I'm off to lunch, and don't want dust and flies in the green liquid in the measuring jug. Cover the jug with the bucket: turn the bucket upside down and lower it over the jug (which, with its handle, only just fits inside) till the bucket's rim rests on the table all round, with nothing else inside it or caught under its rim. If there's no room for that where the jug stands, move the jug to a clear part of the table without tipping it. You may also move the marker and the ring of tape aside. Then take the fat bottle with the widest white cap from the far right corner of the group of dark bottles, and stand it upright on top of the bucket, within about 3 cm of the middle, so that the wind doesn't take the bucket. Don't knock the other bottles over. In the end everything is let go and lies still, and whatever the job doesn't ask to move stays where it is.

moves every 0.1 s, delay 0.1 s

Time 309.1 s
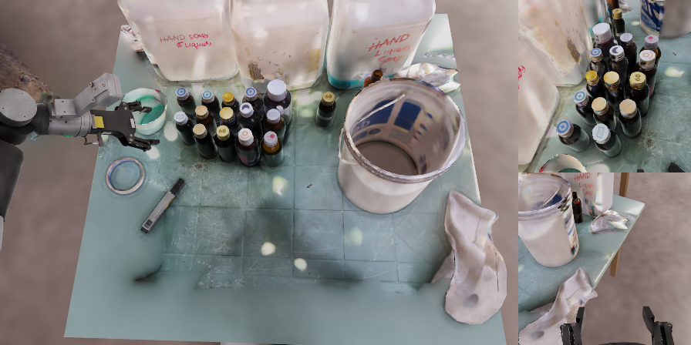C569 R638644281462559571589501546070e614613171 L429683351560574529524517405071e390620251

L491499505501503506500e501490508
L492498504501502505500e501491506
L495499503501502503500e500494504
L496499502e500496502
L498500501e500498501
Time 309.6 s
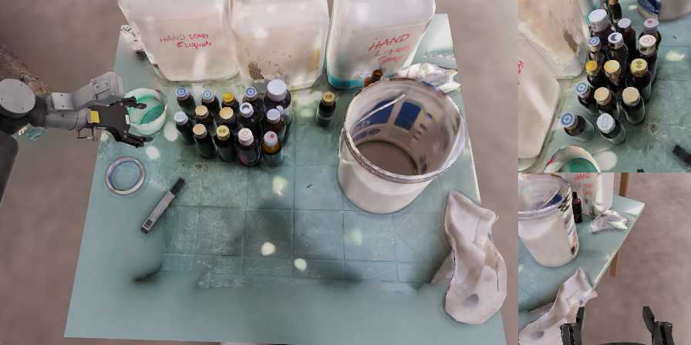C569 R638644281462559571589501546070e614613171 L425683353555579528519521404071e390616254

hold
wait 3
R499501502e500501501
R496502507501500502500e501504503
R491504514502500504500e502509506
R486506521503501506500e503513509
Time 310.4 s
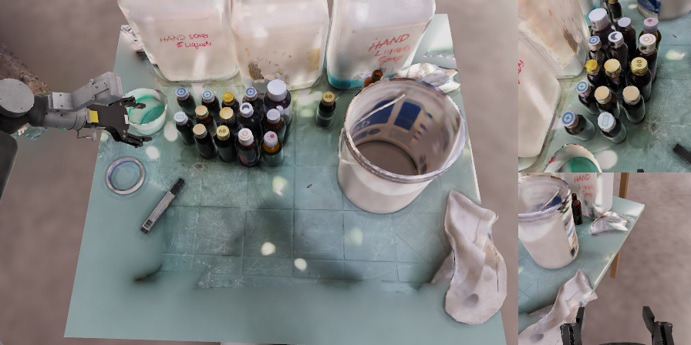C569 R637644283462558572589502546070e615614172 L425683353555579528519521404071e390615254

R481506528503501508500e504516513
R476507533503500509500e505519517
R471505539504499509500e506521521
R465503543504498510500e507522525
R460501546503497510500e507521528
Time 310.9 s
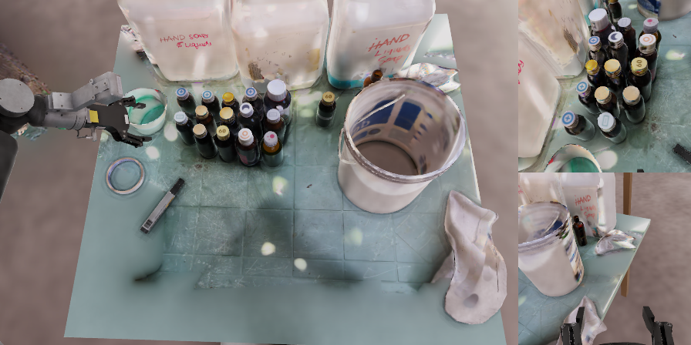C569 R627648298455548576589512545070e617623179 L425683353555579528519521404071e390615254

R456499547503497509500e507519531
R453496547502497508500e507517534
R450494545500496507500e507514536
R447491543500495506500e507511539
R446489540499494503500e507506540
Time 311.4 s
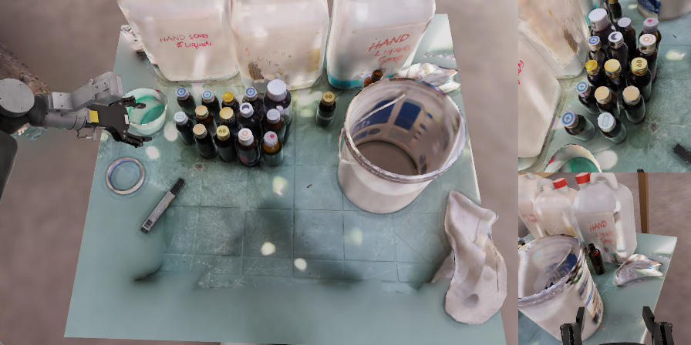C569 R606648321446539574584525548070e620631195 L425683353555579528519521404071e390615254

R448489535498494501500e507502540
R451488531498495499500e507497538
R455490526497495496500e506493536
R460492521496496494500e506490534
R467492517497497492500e506487531
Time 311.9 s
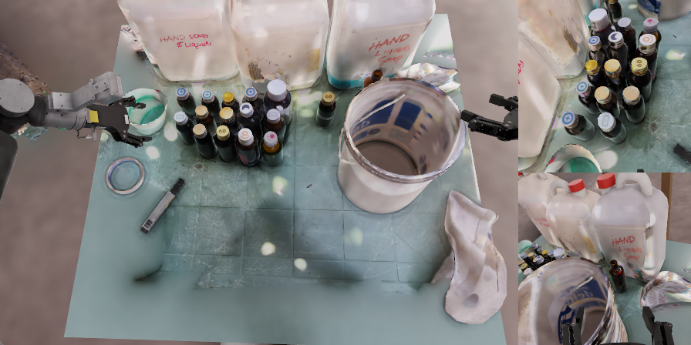C569 R582645337441545568581527552070e624630213 L425683353555579528519521404071e390615254

R473494512497497491500e505485527
R480496509496498490500e505483524
R487498507496499490500e505482520
R493497505497500489500e504482516
R498499503498501489500e504482512
